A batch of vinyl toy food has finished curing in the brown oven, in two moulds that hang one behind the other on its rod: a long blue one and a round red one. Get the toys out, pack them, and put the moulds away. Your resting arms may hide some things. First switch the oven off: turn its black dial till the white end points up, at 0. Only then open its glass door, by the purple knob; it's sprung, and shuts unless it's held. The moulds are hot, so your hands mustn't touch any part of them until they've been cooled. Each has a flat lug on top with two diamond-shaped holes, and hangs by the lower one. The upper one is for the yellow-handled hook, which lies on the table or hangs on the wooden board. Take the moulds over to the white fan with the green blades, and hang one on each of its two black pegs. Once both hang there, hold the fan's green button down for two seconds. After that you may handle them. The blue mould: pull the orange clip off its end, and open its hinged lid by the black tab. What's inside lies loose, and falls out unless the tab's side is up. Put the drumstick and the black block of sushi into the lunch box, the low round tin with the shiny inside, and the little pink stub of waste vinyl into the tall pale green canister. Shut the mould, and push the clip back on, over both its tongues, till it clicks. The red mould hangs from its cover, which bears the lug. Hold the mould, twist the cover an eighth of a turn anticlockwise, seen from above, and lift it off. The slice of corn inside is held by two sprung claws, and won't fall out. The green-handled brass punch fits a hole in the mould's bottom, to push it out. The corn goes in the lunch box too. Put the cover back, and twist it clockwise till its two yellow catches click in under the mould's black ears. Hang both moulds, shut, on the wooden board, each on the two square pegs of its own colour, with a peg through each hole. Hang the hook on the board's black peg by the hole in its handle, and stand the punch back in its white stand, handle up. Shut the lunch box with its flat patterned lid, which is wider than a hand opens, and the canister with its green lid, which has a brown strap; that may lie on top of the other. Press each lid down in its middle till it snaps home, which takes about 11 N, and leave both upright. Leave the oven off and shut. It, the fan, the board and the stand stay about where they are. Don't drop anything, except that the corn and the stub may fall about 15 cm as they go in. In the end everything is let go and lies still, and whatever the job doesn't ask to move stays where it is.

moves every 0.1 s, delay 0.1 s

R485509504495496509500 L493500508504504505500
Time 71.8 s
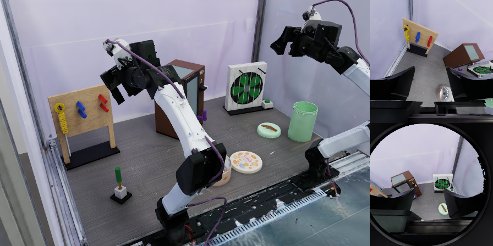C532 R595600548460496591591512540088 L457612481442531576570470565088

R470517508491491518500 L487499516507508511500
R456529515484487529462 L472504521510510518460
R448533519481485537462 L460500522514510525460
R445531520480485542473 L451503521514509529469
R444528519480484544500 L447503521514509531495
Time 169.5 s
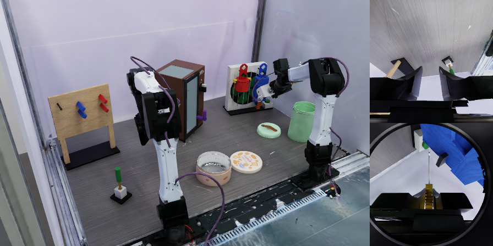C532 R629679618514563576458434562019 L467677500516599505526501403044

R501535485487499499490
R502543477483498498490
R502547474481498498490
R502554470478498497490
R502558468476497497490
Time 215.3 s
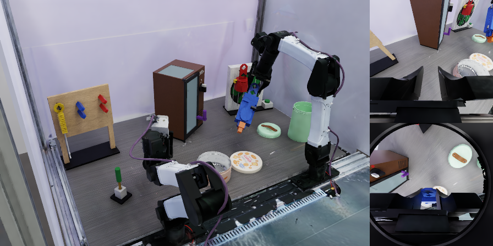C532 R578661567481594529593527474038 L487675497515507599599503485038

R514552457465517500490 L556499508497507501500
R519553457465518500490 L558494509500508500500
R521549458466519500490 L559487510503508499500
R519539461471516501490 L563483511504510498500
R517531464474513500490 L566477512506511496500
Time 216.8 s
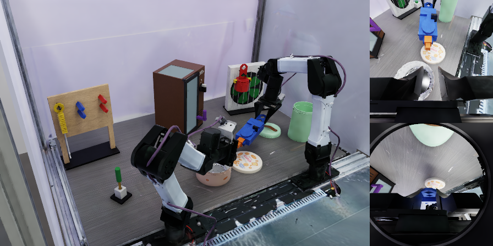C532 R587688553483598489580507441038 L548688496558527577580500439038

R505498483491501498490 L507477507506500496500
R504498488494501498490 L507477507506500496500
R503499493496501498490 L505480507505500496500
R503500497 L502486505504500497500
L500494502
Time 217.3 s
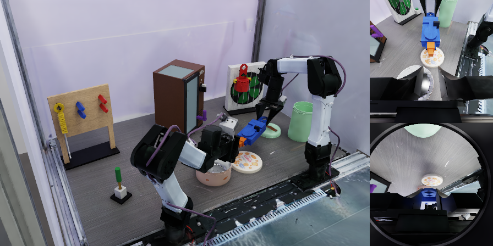C532 R588688548484597481580501440038 L550684497560522577579500439038

L500498500
R500501502
R500501502
R500501502
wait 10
L499502500
L499502500
L499502500
L500502499
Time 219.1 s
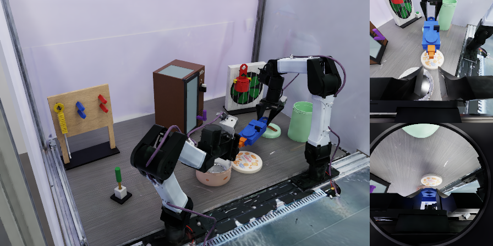C532 R589688548485597480580500439038 L550682498560520578579500439038

L500502499
L503497504502499499500
L505491509504499497500
L509492515505498496500
L514495520505498495500
L513501518502498497500
L512502515500499499500
L508496510
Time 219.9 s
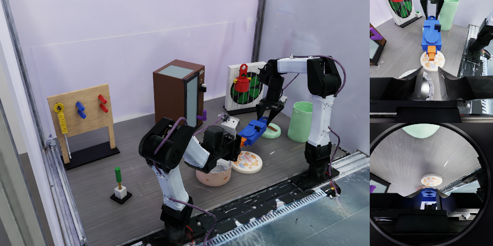C532 R589688548484597480580500439038 L553685501559520578580500440038

L506492508
L505493505
L505494505
L505494505
L504494505
L504495504
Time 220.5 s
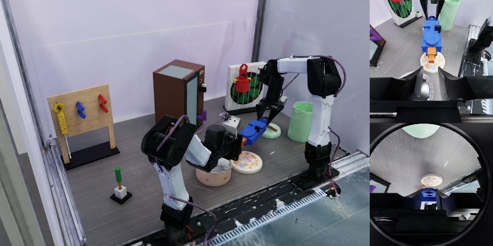C532 R589688548484597480580500439038 L554685503559520578580500440038

L502496502
L501498501
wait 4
L501498502501500499500
L503496504
L506495508502500499500
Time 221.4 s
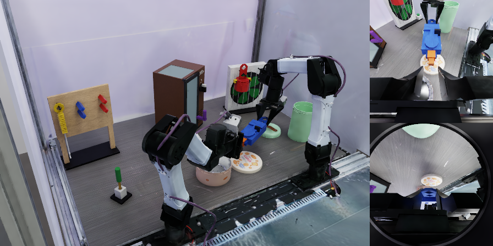C532 R589688548484597480580501439038 L555684504559518579580500440038

L508494510502500498500
L508496510
L508498509
L507500507
L506502505500500500500
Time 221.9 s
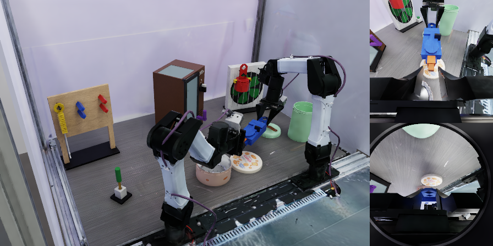C532 R589688548484597481580501439038 L558683507559516579580499440038

L502504502
L500503500
hold
hold
L499502499
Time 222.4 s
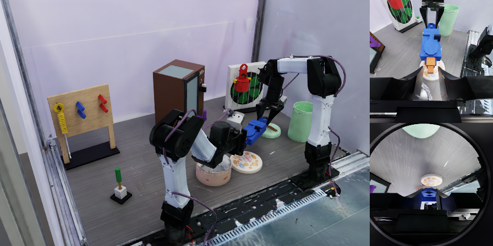C532 R589688548484597481580501439038 L559683508559516579580499440038

L499502499
L499502499
L499503499
L499503499
L499503499
L499503499
L499503499
L499503498
L499503498
L499503499
L499503499
L499503498
L499503498
L499503499
L499502499
hold
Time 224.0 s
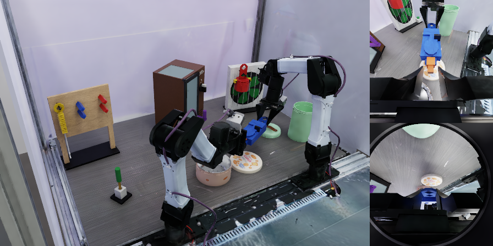C532 R589688548484597481580501439038 L559683508559516579580499440038

hold
L500500500500501501462
L500500500500501501462
L500500500500501501475
L500500500500500500485
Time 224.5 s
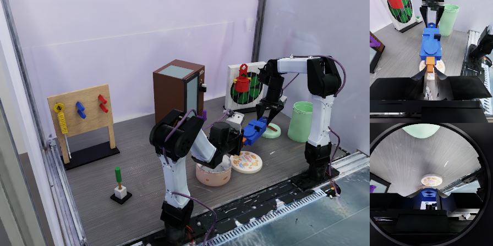C532 R589688548484597481580501439038 L558684508559516579580499440015

L500500500500500500485
L500500500500500500485
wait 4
R500497503501498501490 L497505495499500501490
R501493507503497501490 L493510490497500502490
R503493509503497501490 L490512486497500502490
R505494510503498500490 L487514483496500503490
R508498509 L487513482496500503490
R508500507 L488509483497501502490
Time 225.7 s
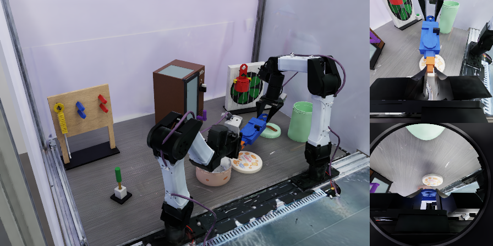C532 R589685551483597483580504440038 L556686504559518579580499440015

R508503505 L489503485
R507504504498499499490 L489500486
R502504497 L490499486
R498504490 L490500486
R494503485 L490500486
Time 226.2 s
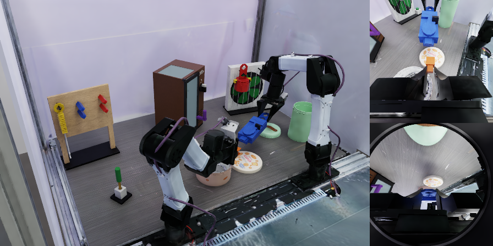C532 R590686553483597483580504440038 L552688499559520578580499440015

R493503483 L490499487
R493502482 L492497490
R495500484 L494495494501500499490
R500501490500501500490 L499491500502500499490
R504504494499502500490 L503490504503500499490
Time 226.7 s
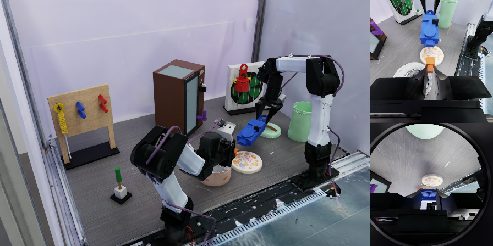C532 R588687549484597481581502441038 L549687495559519579580499440015

R504504496 L503492504
R504504496 L503492504
R503504495 L502492505
R503504495 L502492505
R503504495 L502492505
R503503495 L503491504
R502502495 L503491504
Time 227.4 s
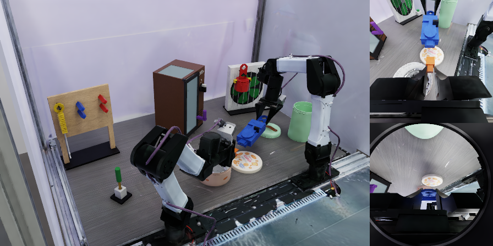C532 R588688549485597481580501441038 L549687495559519579580499440015

R501500498 L502491504
R500498499 L501493503
R499497500 L500496501
R499498500 L501498500
hold
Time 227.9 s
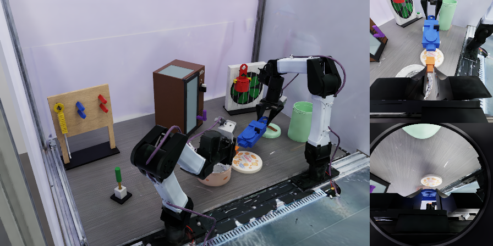C532 R589688548485597481580501440038 L550685496559517579580500440015

hold
hold
hold
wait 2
L489515491485500505490
L479529482471500510490
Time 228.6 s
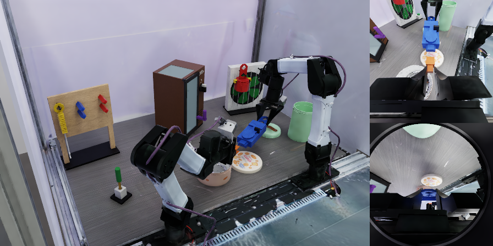C532 R589688548484597481580501440038 L550684496559517579580500440015

L459521473459498511490
L444512465452496511490
L435504464450494510490
L434500463448493509490
L433500466448491509490
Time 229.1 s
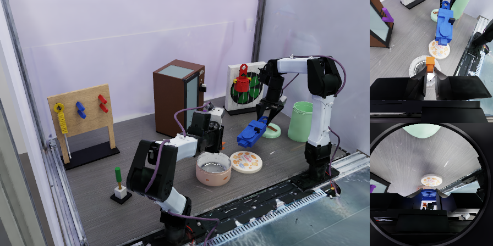C532 R589688548484597481580501440038 L534678496549544575586491449015

L435499469450490508490
R499507501501498501490 L438510471452488510490
R498514502502496502490 L442519471453487512490
R498526502502495503490 L450527473454487512490
R498533501502494503490 L452528478455486512490
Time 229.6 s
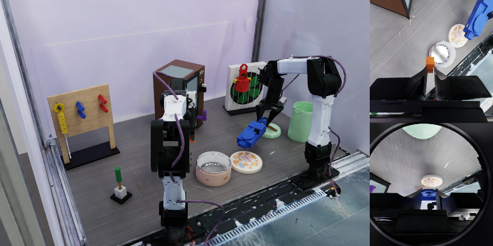C532 R588689548484597481580502440038 L510671499530575559595484472015

R499538501501493503490 L458533481456485512490
R499539501501493503490 L462537483457485512490
R499538501500494502490 L468542483458485512490
R500537500500494502490 L471543483458485512490
R500530500500496501490 L475543484461485511490
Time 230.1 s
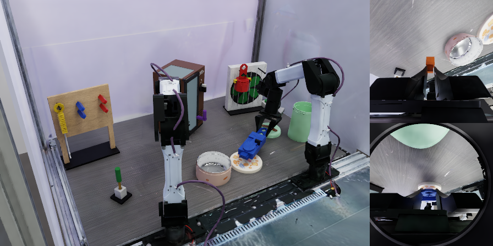C532 R589701546483596480583503444038 L495683502510597523599491493015

R500525501500498500490 L478541485463486509490
R500521501 L484538486472489506490
R500519501499499500490 L488534489479491504490
R502517498498499499490 L496529482485494500490
R502514496496499498490 L503525479488496497490
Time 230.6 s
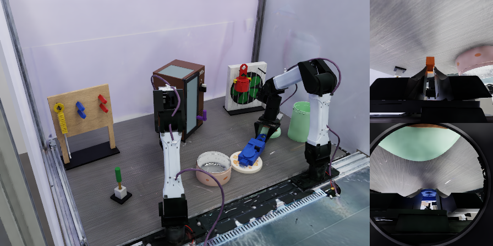C532 R589710546483596479584503445038 L488703506500600491600501506015

R503510497497499498490 L504521479491496497490
R503508499 L504521475490496497490
R503506500 L504517474489496497490
R504506500 L504514474488496497490
R504506500 L503507477489496497490
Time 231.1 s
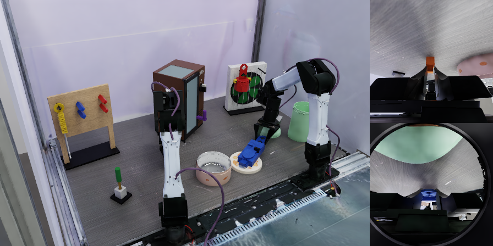C532 R588711545482596477583502445038 L488709507499600490600501506015

R504506500 L503501480490496497490
R504506500 L503501480490496497490
R504505500 L503501480490496497490
R504504501 L503501480490496497490
R503503501 L503501480490497497490
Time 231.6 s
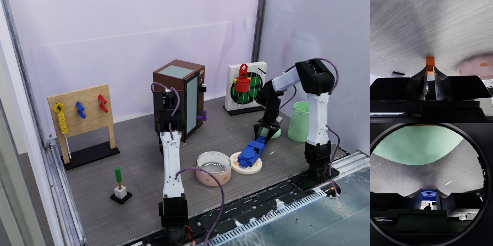C532 R588712545482595475583501445038 L488709507500600490600501506015

R503502502 L503501480490497497490
R503502502 L503501480491497497490
R503502502 L503500481491497498490
R503501502 L503500484493498499490
R502501502 L502500488495499499490
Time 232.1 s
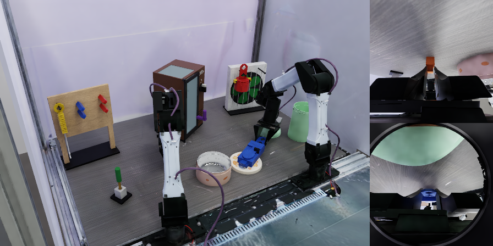C532 R588712544482595475583501445038 L488710505502599487600499508015

R502501502 L501499493
R502501502 L501499496
R502501502 L500499498
R502501502
R501501502
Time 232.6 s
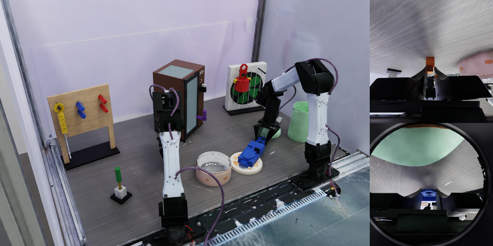C532 R589712544483595475584501445038 L489710502503598482600499510015

hold
hold
hold
hold
hold
